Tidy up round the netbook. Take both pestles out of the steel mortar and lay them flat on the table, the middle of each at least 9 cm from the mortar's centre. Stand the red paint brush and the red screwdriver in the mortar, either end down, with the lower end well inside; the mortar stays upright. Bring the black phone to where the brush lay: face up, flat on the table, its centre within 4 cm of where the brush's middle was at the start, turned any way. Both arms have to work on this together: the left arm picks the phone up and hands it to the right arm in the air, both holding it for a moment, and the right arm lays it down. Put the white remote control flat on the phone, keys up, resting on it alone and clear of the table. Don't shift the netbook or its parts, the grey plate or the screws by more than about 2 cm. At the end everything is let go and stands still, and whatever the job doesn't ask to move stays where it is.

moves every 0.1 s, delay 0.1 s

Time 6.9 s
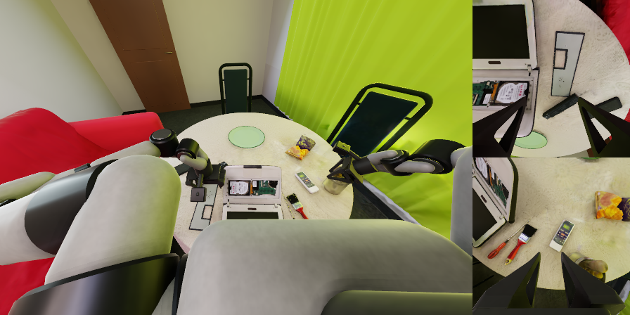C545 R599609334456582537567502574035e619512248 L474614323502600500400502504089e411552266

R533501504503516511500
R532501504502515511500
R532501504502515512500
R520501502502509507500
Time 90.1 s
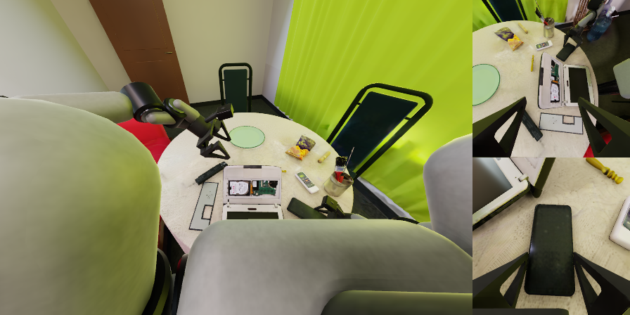C545 R582647305444572540559500581077e621532256 L496575336568573499499500400089e415515263

R501504499
R501502499e498500505
R501502499e498500505
R502500502
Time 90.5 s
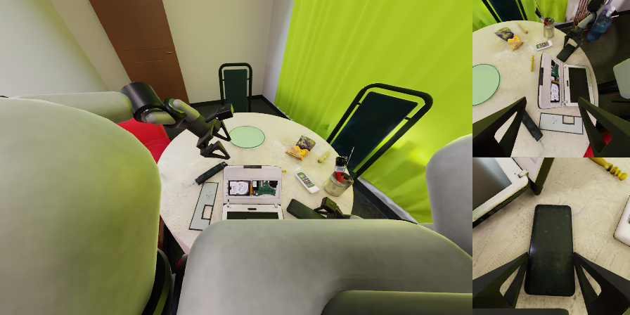C545 R582648304444572540559501581077e620533257 L496575336568573499499500400089e415515263

R502501502
R502502498
R501502496
R500501498
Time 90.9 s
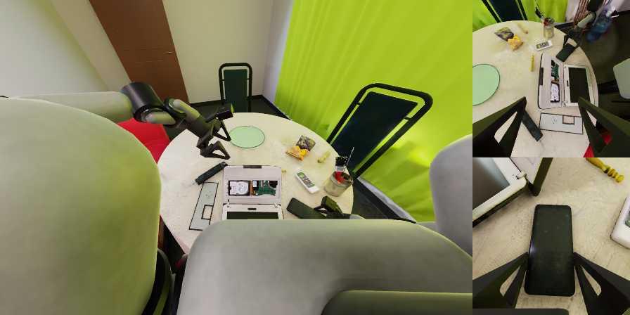C545 R582648304444572540559501581077e620533257 L496575336568573499499500400089e415515263

hold
hold
hold
R500500500500500500514
